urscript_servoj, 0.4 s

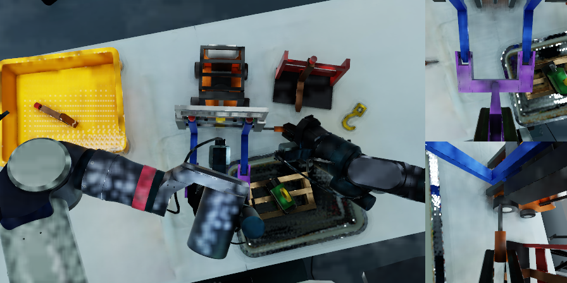R joints -32 -72 62 -108 53 18 -35, 348 -211 90, 66 48 -58, 71 -16 68, 13. L joints -100 37 -84 -129 62 87 -16, 223 3 195, 19 -5 -98, -23 -97 0, 12. Camera 172 24 992, 20 -4 -98, -19 -98 0
servoj([-0.5588, -1.2625, 1.0790, -1.8808, 0.9324, 0.3062, -0.6032]) # right
rq_move(184) # right
servoj([-1.7461, 0.6423, -1.4649, -2.2525, 1.0906, 1.5198, -0.2831]) # left
rq_move(191) # left

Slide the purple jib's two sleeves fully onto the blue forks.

rq_move(255) # right
servoj([-1.7516, 0.6519, -1.4538, -2.1970, 1.1067, 1.4952, -0.2265]) # left
rq_move(255) # left
